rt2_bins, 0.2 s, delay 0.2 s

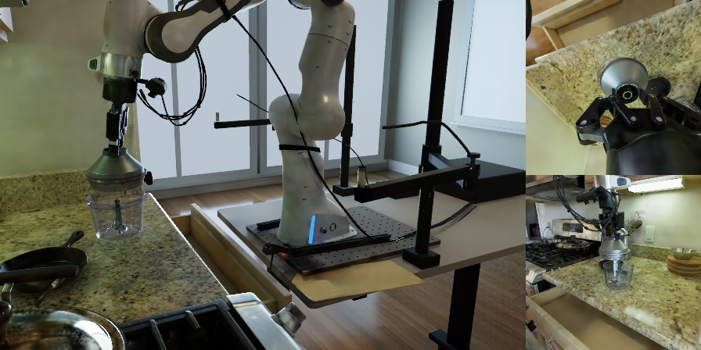R 463 -65 224, 14 -6 -99, 25 97 -2, 56. Camera 538 982 416, -38 -89 -25, -92 39 0

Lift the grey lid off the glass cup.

0 122 159 123 128 127 139 209
